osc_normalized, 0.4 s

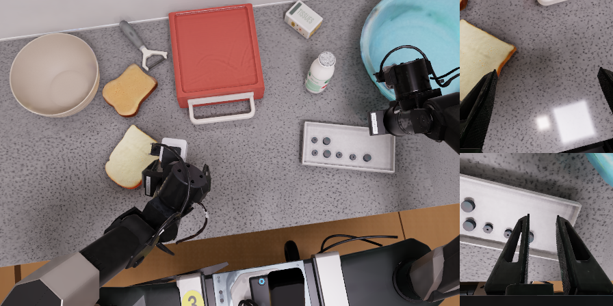R 320 -297 117, 24 -1 -97, -2 -100 0, 22. L 280 126 144, 62 -16 -77, -25 -97 0, 94. Camera 109 54 987, 22 -3 -98, -15 -99 0

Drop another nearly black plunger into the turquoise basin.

[-0.216, 0.188, -0.121, 0.001, -0.003, -0.085, 0.54, 0.000, 0.000, 0.000, 0.000, 0.000, 0.000, -1.00]
